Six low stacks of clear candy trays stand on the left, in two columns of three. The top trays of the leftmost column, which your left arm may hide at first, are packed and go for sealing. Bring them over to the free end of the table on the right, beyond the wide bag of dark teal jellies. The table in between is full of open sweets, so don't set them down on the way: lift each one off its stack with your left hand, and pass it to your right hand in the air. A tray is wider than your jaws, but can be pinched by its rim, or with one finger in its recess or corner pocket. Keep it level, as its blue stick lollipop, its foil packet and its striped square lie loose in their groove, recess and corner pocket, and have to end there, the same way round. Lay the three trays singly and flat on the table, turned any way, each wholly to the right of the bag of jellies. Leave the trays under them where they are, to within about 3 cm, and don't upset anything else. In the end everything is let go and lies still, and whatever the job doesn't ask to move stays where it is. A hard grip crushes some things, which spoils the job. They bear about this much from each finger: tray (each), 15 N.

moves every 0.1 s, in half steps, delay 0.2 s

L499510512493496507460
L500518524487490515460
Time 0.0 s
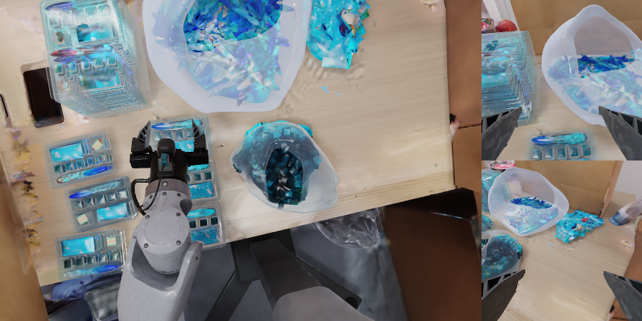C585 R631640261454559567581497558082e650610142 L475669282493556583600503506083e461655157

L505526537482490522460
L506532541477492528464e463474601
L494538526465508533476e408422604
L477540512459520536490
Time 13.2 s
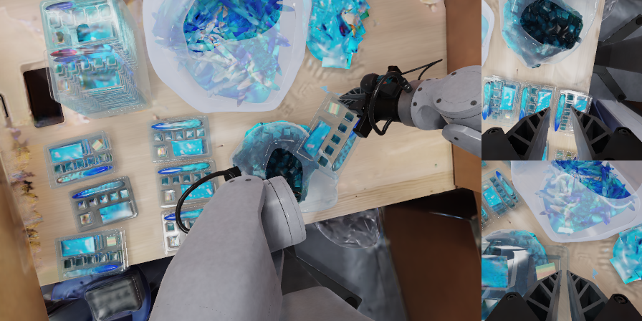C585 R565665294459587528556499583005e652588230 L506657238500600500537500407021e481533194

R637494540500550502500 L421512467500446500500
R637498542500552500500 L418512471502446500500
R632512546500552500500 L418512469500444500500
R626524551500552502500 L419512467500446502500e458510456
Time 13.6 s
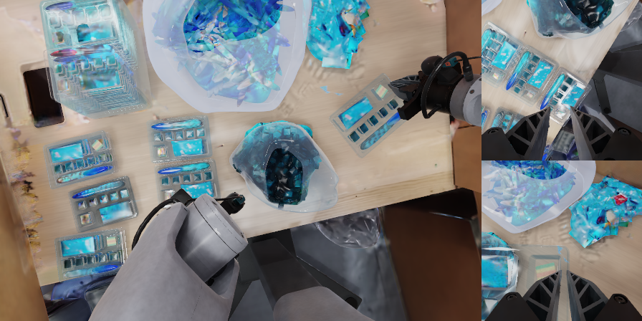C585 R592664302471587540580500559005e660593217 L491659232500600500569500427021e471535187

R615550556498538502500 L418514469500446502500e460512458
R607568558498522500500 L425516467500446498500
R591586560498514498500 L424522469502446500500
R579598561498512498500 L426526473502444502500
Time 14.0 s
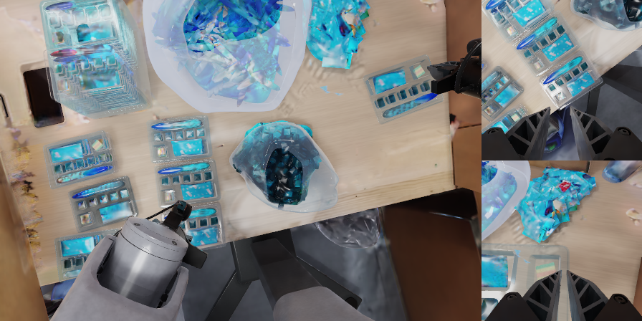C585 R616670313483586548594501533005e661595215 L475662225500600499591500459021e464536179

R569608560496510498500 L420542469500452500500
R565612560496510496500 L412556468500462500500
R554612553496508496500 L411584464498470500500
R544612544496506498500 L413602466498476500500
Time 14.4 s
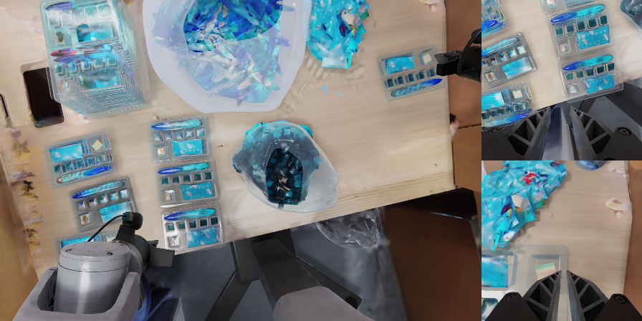C585 R632688326487586550597501524005e655596227 L460669219500600501600500492021e459539177

R526602522 L423610465496478500500
R511592507 L431606468498480500500
R500566500 L454594476498488500500
R498546498 L472584481498492500500
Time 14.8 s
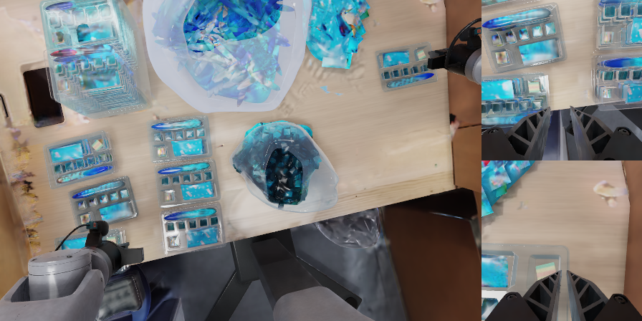C585 R640708334489586550598500520005e643605239 L444688214500600501600500508021e447552182

R498522498 L491560493
R498508498 L496542496
L496520500
L496508500
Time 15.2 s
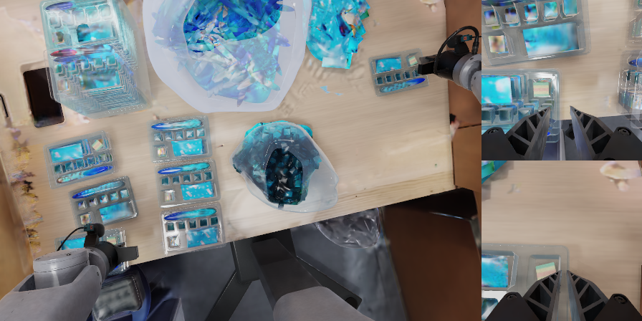C585 R640715334490587549598500521005e639611242 L440701211501600500599499513021e439563184

L496502502
L496502502
L494502499
L494502499
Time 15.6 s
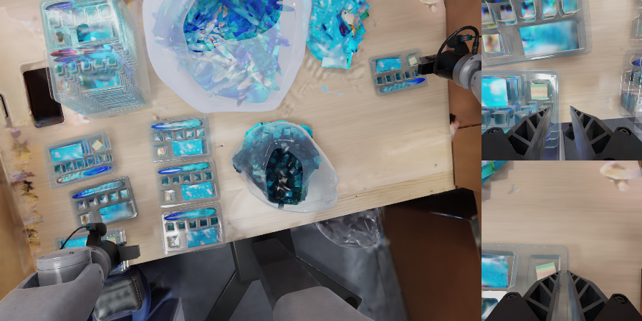C585 R640715334490587549598500521005e639611242 L440704211501600500599499513021e438566185

hold
hold
hold
hold
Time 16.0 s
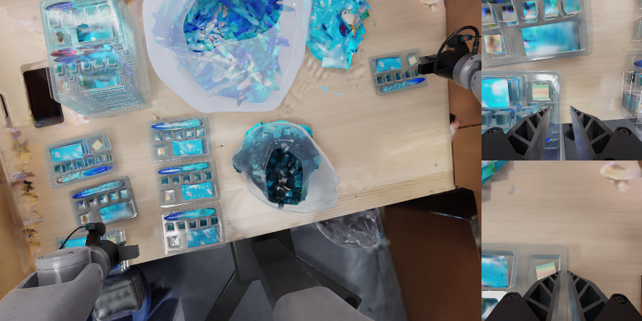C585 R640715334489587549598500521005e639611242 L439704212501600500599499513021e438566184

R500500500 L498502500
R500502500 L498502502
L498504504
R498504502 L497504506
R498504502 L497504506
L499504506
L502502504
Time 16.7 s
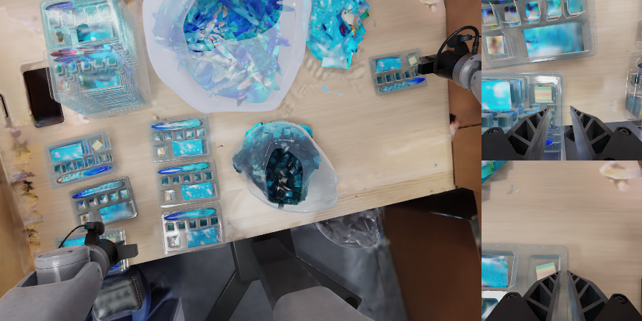C585 R640716334489587549598500521005e639612242 L438705212500600500599500513021e438567185

L500502502
R498502500 L500504504
R498504500 L500504504
L500504504
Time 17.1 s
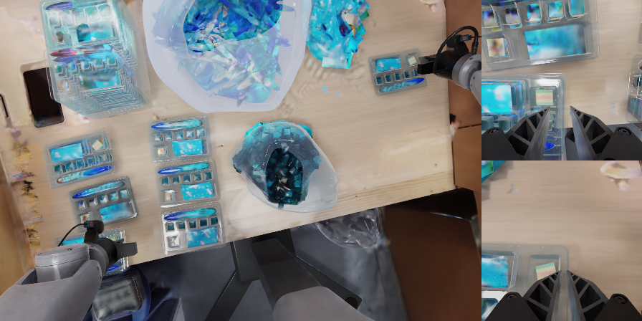C585 R640716334489587549598500521005e638612242 L438705213500600500599500513021e437567185

R500502500 L500504504
R500502500 L500504504
L502502504
R500504500 L502504502
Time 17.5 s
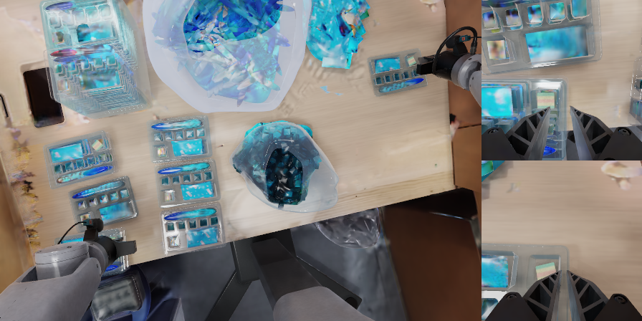C585 R640716334489587549598500521005e638612242 L437706213500600500599500513021e437568185

R500504500 L502506500
R500506500 L502506500
R500504500 L502504502
R500504500 L502504502
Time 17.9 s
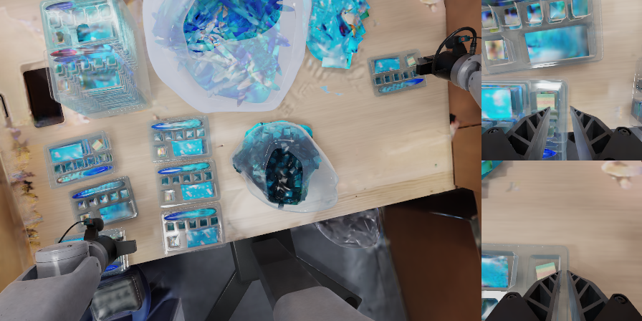C585 R640717334489587549598500521005e638613242 L437707213500600500599500513021e437569186

R500504500 L500506502
R500506500 L500506502
R500504500 L502504502
R500504500 L502504502
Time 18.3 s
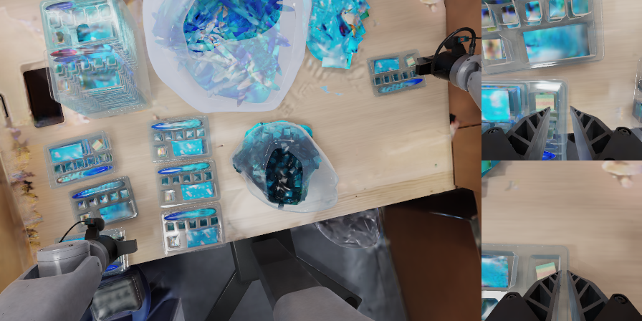C585 R640718334489587549598500521005e637614242 L437708213500600500599500513021e436570186

L502506504
R500504500 L500506504
L502504502
R500504500 L502502502500500502484
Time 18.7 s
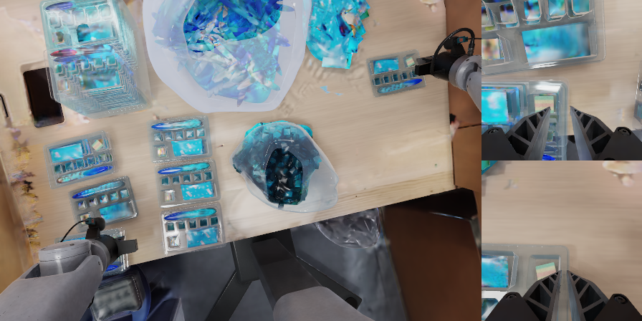C585 R640718334489587549598500521005e637614242 L437709213500600500599500513021e436571186

R500504500 L502500502500502500484
L504500502500502500492
hold
hold
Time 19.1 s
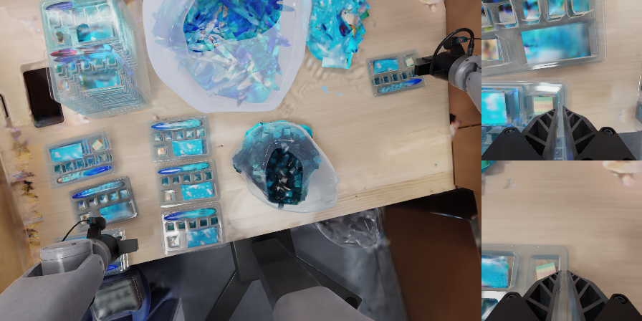C585 R640719335489587549598500521005e636615243 L437710214500600500599500513005e436572186

hold
L500500500500500500505
R500500498500500498518 L502480500
R500500498500500500518 L506462499
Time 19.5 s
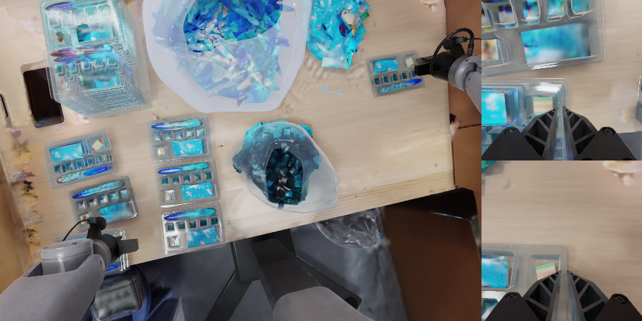C585 R640719335489587549598500521005e637615243 L437710214499600500599501513005e436571186

R503484490500500500512 L510440501
R508468483 L516428501
R503442470 L523426510500506500500
R499424462 L531430515500512500500
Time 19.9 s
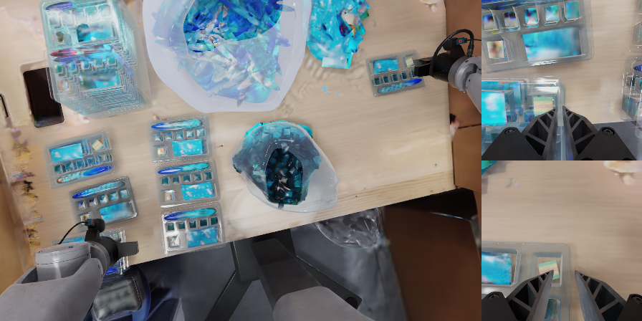C585 R639717333490587549598500521022e639612241 L440702214500600500599500513005e439564185

R478402456504490502500 L552434529500528500500
R458392452506478505500 L569434538500542500500
R442386453507474507500 L586436554502552500500
R436384454508474505500 L593436560502554500500
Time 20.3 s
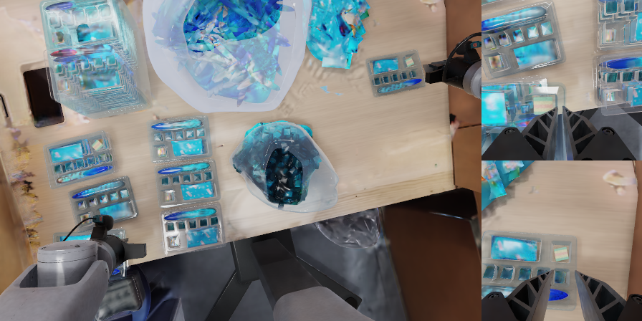C585 R636703325487587548596499527022e651601231 L448688217500600499600500499005e446553184

R430384454508474505493 L599438563502554500500
R426382455507474507493 L597438563502554500500
R422388455507474507500 L601446557500554500500
R416394454510472505500 L604454553500554502500
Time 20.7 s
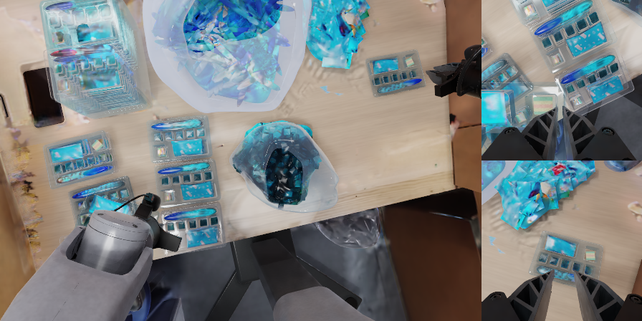C585 R624682314476585546589500545018e661595217 L467675229500600500593499462005e455546188

R402410453508468505500 L593470540500554502500
R392422452506466503500 L580482529502554500500e523500532
R384440452502462498500 L574490523500552500500e519506534
R376454453500458496500 L578492521500552500500
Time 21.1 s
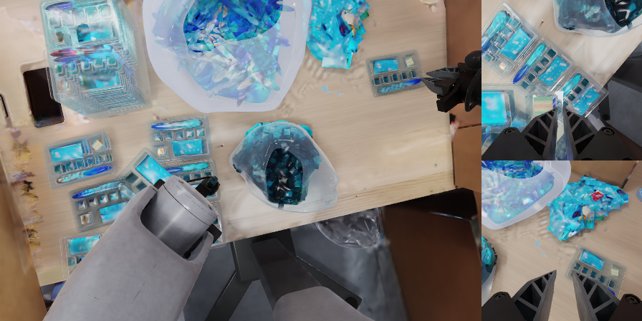C585 R606664304465583543578501563016e664596209 L486667238500600500571500430005e464542195

R369474456500458496500 L581496519500552500500
R367486456500458496500 L583500517500552500500
R366496454499458494500 L581502517500554500500
R363498456499458494500 L583502515500554500500e538512544
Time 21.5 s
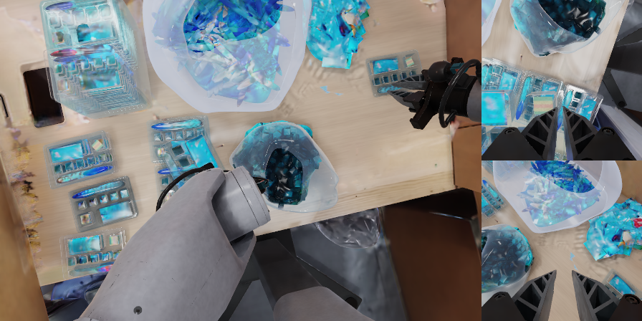C585 R582656295455584532558500582016e660592216 L502666242500600500541500409005e470543203

R371500458499462494500 L577500515500550500500e537514539
R379500459498464496500 L575500515498546500500
R401500467500470496500 L561500513500538500500
R418500473500474496500 L551500513500530500500
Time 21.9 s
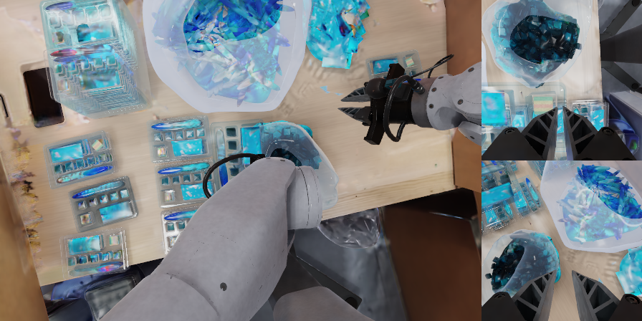C585 R556655287451586518534500594016e650585231 L518666245500600500504500400005e478545210

R443500481500482498500 L534500507500520500500
R461500488500488498500 L524500506500514500500
R482500494e481482510 L512500503500508500500
R492498497e490484503 L504500502
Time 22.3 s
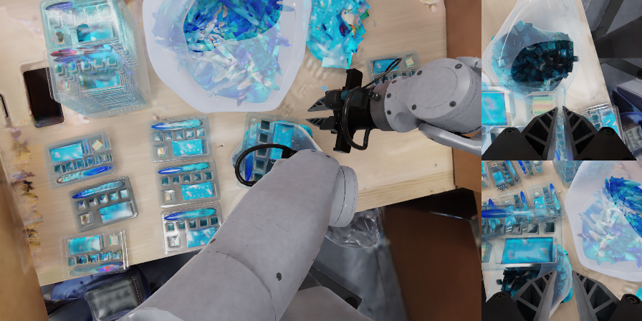C585 R542656282451587510519500598016e641581240 L527666247500600500485500401005e485545214

Le492504503
hold
hold
hold
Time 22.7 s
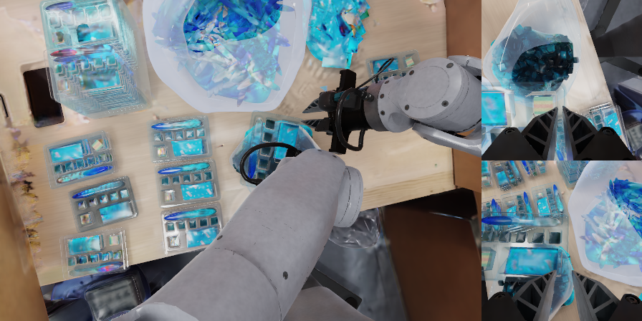C585 R540655281451587508518500598016e639579241 L528666247500600500482500402005e485546215

hold
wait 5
R490512501
R478524504
R474536504
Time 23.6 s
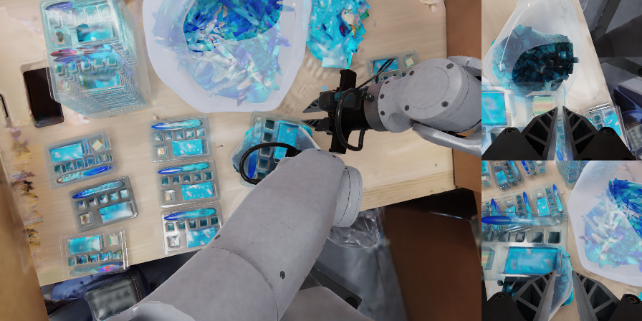C585 R540655282451587509518500598016e639579241 L528666247500600500483500402005e485546215

R474538504
R482532502
R488522501
R492516503
